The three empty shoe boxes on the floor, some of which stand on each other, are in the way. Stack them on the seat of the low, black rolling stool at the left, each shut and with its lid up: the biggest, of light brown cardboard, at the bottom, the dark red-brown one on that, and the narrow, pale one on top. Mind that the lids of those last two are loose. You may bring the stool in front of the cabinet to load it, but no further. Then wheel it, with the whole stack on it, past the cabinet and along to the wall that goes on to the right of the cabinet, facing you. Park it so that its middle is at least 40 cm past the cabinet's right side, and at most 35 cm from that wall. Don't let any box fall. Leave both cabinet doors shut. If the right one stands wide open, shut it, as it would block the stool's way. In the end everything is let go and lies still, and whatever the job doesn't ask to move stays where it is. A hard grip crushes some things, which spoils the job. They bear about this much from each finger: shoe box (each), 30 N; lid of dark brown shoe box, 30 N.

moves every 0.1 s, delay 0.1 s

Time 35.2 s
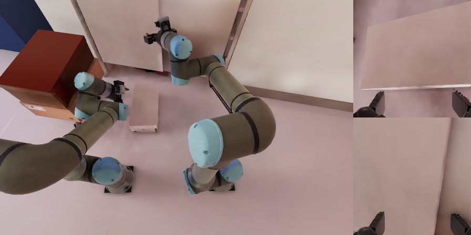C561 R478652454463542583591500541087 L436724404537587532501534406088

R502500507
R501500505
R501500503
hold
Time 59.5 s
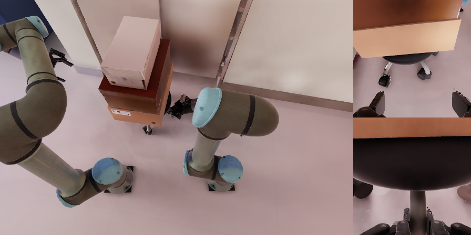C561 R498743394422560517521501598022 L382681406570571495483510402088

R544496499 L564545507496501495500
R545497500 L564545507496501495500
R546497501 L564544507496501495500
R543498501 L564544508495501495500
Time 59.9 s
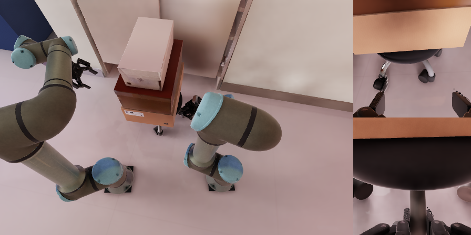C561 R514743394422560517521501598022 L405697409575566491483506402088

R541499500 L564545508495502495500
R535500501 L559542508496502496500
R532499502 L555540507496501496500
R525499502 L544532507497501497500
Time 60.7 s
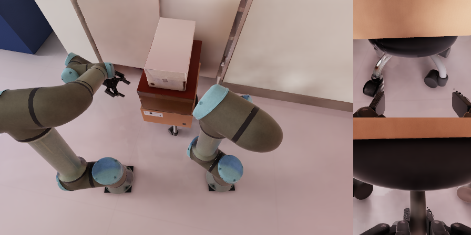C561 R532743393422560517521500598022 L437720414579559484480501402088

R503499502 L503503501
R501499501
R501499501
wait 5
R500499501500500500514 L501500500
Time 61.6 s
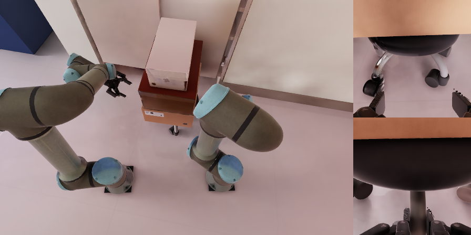C561 R533743394422560517521500598022 L438720414579559484480500402088

R501499501500500500507 L502501500
R504496500500500500538 L503501499
R507494498499500500530 L503501499
R518481494499500500529 L503501499
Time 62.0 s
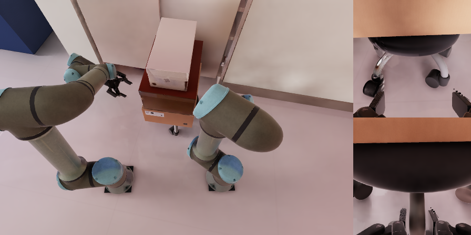C561 R534741394422560518522499598045 L438721414579559484480500402088

R528472491499499499515 L502500499
R529459485500499498500 L504501499
R522455481500498497500 L505501498
R510447474499497495506 L510502497
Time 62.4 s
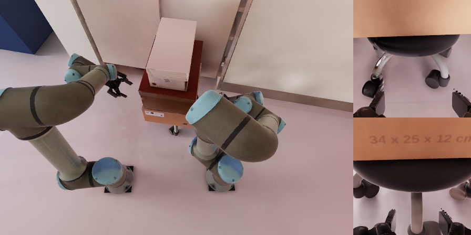C561 R543728390423561517521500598060 L440721414579559484480500402088

R503442470499496494506 L512503496
R493437465499495493509 L515504496
R490434462499495493500 L516504496
R487433461499495492507 L517504496
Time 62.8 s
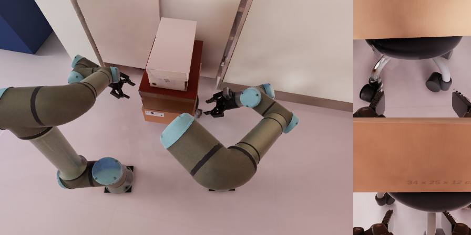C561 R542706378427567513516499599070 L444723413579559484480500402088

R487432460498495492500 L517504495
R486432461498495492508 L517505495
R487432460498495492500 L517505495
R486432461499495492507 L517505496
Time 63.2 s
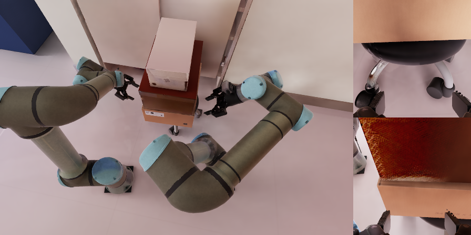C561 R537681365433574507510499599078 L450724411579559484480500402088

R486433462499495492500 L517504496
R482433465499495492506 L517504495
R481433467499495491500 L517504495
R476432470499495491505 L517504495
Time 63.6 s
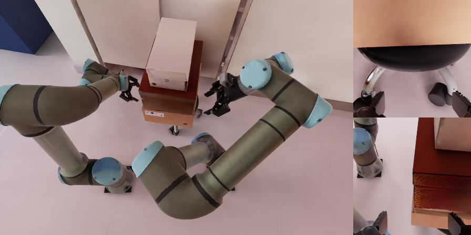C561 R531657352440580504504499600085 L456726410579559484480500402088

R474432472499495491500 L517503496
R470433476499495491500 L517503496
R469434479499495490500 L517502496
R469440484499495491500 L515502496
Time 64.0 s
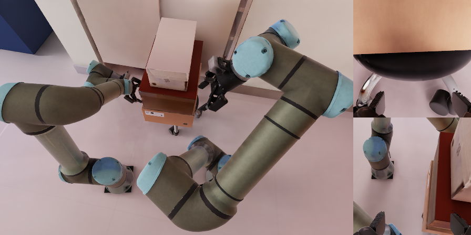C561 R520632343450587500498499600087 L462727409579559484480500402088

R471446488500496492500 L513502496
R479463493500497495500 L509501498
R485475495500498496500 L507501498
R494491499 L503500499
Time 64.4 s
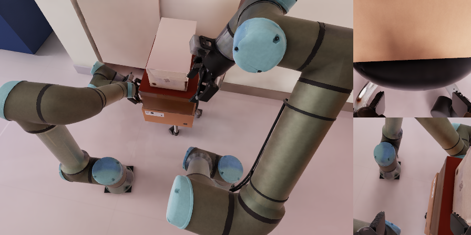C561 R512617340457590498494499600087 L466728408579559484480500402088

R498496499 L502501499
R502501500
hold
hold
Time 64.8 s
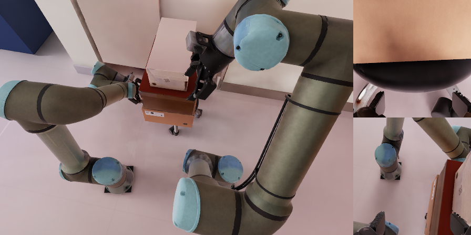C561 R511616339457590498493499600087 L466728408579559484480500402088

hold
L502500499
L503500499
L506500498
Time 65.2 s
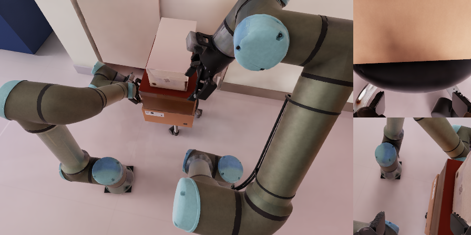C561 R511616339458591498493499600087 L467728408579559484480500402088

L508499498
L510499498
L510499498
L510500498
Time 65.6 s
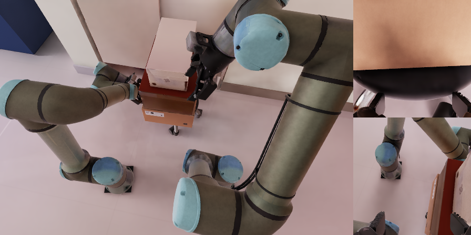C561 R511616339458591498493499600087 L470728407579559484480500402088

L511500498
L515499498
L518500497
L525500495
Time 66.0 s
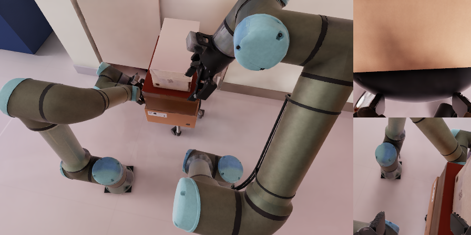C561 R511616339458591498493499600087 L475728406579559484480500402088

L528501494
L536500492
L539501492
L546500490
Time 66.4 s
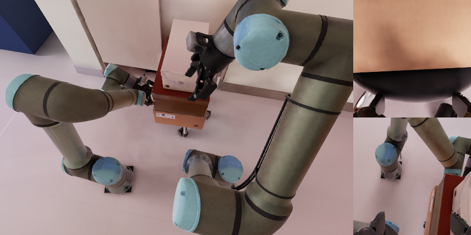C561 R511616339458591498493499600087 L485728404579559484480500402088

L549501490
L554501489
L557501489
L558501488
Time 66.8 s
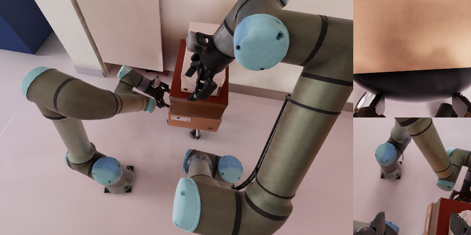C561 R511616339458591498493499600087 L505728400579559484480500402088

L558500488
L558500489
L558500490
L558500489
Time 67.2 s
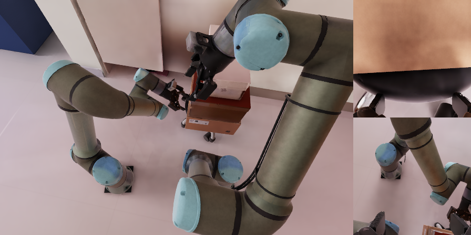C561 R511616339458591498493499600087 L526728396579559484480500402088

L558500489
L559500489
L559500489
L559500489
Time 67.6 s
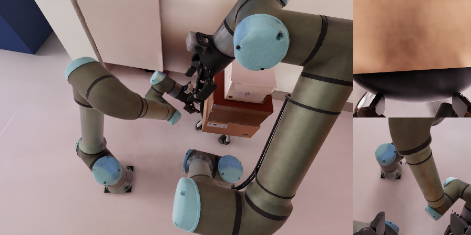C561 R511616339458591498493499600087 L547728392579559484480500402088

L558500489
L558500489
L558500489
L559500489
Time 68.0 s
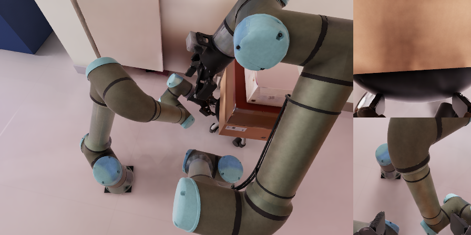C561 R511616339458591498493499600087 L568728388579559484480500402088

L559500489
L558500489
L558500489
L558501489
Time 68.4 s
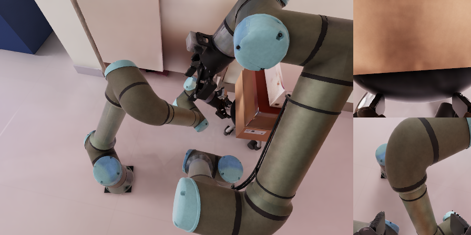C561 R511616339458591498493499600087 L589728384579559484480500402088

L559500489
L558501488
L558500489
L558501489
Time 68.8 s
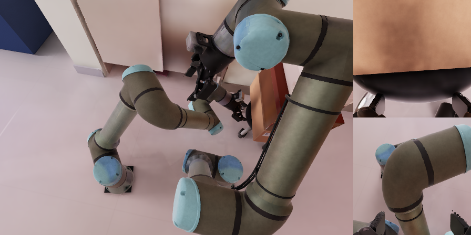C561 R511616339458591498493499600087 L610728380579559484480500402088

L558501489
L556501489
L554501489
L549500491
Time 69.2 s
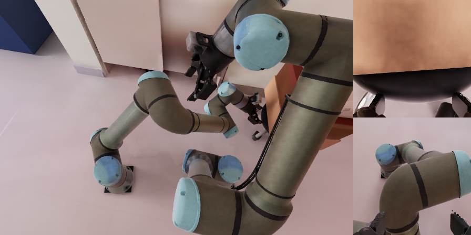C561 R511616339458591498493499600087 L630728376579559484480500402088

L545501491
L539501493
L535501493
L530500495
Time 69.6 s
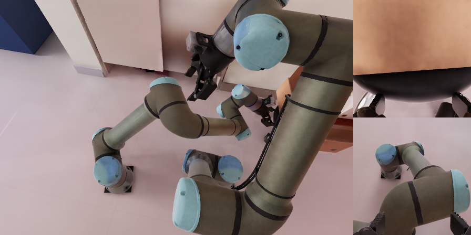C561 R511616339458591498493499600087 L645728374579559484480500402088

L526500495
L520501496
L517501497
L511501498
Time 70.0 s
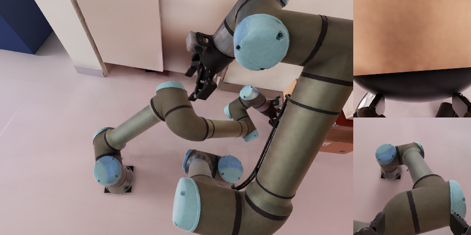C561 R511616339458591498493499600087 L653728372579559484480500402088

L508500499
L503501499
hold
hold
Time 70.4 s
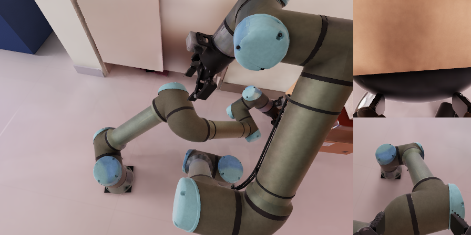C561 R511616339458591498493499600087 L655728372579559484480500402088

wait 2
L496499501
L491497502
L479492505
L470486508
L464484509
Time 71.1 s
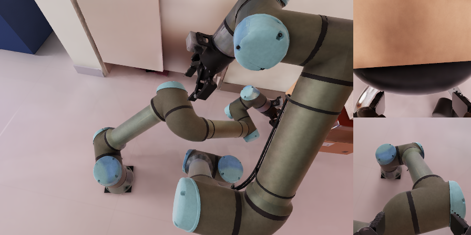C561 R511616339458591498493499600087 L651727372579559484480500402088

L464484508
L472487507
L480490505
L491494503
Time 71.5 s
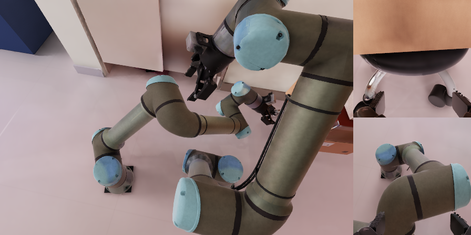C561 R511616339458591498493499600087 L639723374579559484480500402088

L496496502
L499497502
L499498502
L499498502
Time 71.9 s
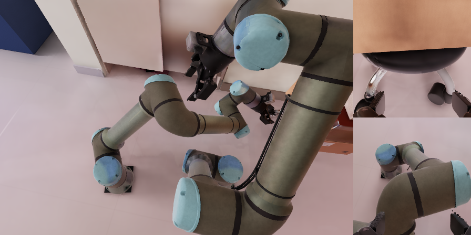C561 R511616339458591498493499600087 L638722375579559484480500402088

L500498501
L500498501
hold
hold
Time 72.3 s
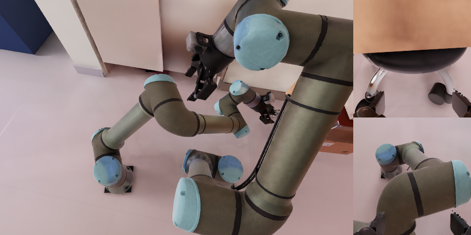C561 R511616339458591498493499600087 L638722375579559484480500402088

hold
hold
hold
hold
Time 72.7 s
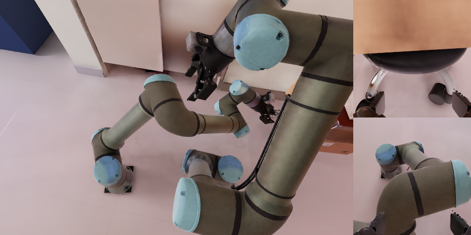C561 R511616339458591498493499600087 L638722375579559484480500402088

hold
hold
hold
hold
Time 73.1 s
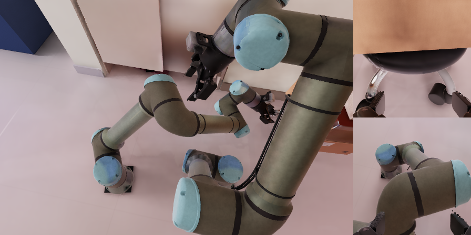C561 R511616339458591498493499600087 L638722375579559484480500402088

done
